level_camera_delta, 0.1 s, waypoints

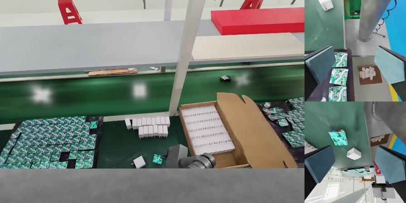R 52 752 159, -48 87 13, -26 -1 -97, 70. L -334 759 53, 61 79 0, 0 1 -100, 69. Base. Camera 851, 1 81 59, 100 -1 0

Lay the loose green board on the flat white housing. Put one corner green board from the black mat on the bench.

R500500500500500501499 L500500500500500500499 B515500501
